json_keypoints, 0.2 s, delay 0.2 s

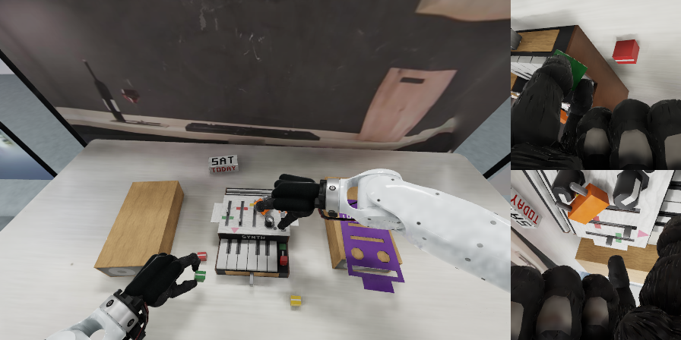R 435 -52 150, -20 40 -89, -60 -77 -21, 46, tips -14 -113 187, -16 -174 186, -4 -125 121, 9 -128 111, 20 -126 100. L 314 133 76, 9 -81 -59, 100 9 3, 15, tips 7 127 183, 0 161 181, 1 124 124, 13 124 111, 23 124 101. Camera 162 -14 613, 67 1 -74, 1 -100 -1
{"right": {"points": [459.3, -100.0, 256.8, 454.7, -26.3, 156.6, 414.9, -77.3, 142.8], "thumb": [-14.0, -113.2, 187.0], "index": [-15.5, -174.4, 186.4], "middle": [-3.8, -125.1, 120.8], "ring": [8.8, -127.5, 110.6], "little": [19.9, -125.6, 100.4]}, "left": {"points": [303.2, 229.5, 146.1, 331.3, 134.3, 76.4, 296.4, 131.3, 75.3], "thumb": [6.7, 127.0, 182.8], "index": [0.1, 161.3, 181.5], "middle": [1.1, 124.5, 124.0], "ring": [12.8, 124.4, 111.0], "little": [23.3, 123.9, 101.3]}}

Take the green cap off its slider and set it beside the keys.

{"right": {"points": [521.8, -92.1, 233.0, 523.8, -8.7, 140.0, 473.6, -54.0, 124.2], "thumb": [-13.9, -113.3, 186.9]}, "left": {"points": [290.4, 247.1, 80.6, 328.9, 146.2, 21.5, 274.6, 140.5, 21.1], "thumb": [6.6, 126.9, 182.9], "index": [0.0, 161.4, 181.6]}}
